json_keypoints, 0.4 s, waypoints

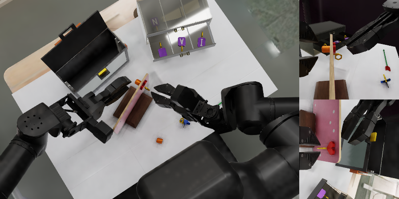R 315 -116 135, 66 34 -68, 45 -89 -1, 13. L 391 -43 146, 15 -86 -49, -22 46 -86, 30. Camera 145 22 1338, 14 -9 -99, -54 -84 0
{"right": {"points": [236.1, -156.8, 216.0, 307.4, -101.6, 135.1, 322.2, -130.8, 134.9]}, "left": {"points": [372.7, 60.0, 204.9, 385.1, -31.3, 124.0, 396.3, -54.2, 167.0]}}

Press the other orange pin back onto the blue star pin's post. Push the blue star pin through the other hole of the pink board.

{"right": {"points": [231.2, -158.3, 216.2, 298.3, -93.0, 135.3, 326.9, -146.2, 138.7]}, "left": {"points": [374.3, 60.4, 204.9, 387.9, -30.7, 124.0, 399.1, -53.5, 167.1]}}
